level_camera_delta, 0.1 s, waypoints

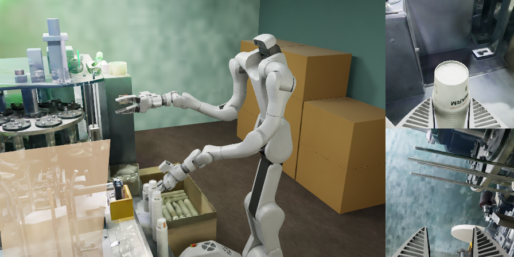R -400 565 1902, -90 0 -44, -12 97 23, 63. L -233 1003 1716, -78 63 -4, -5 0 100, 50. Base. Camera 1132, 0 34 94, 100 0 0

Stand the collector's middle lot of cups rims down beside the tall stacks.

R500501499500500500501 L500508500500500500497 B499500500
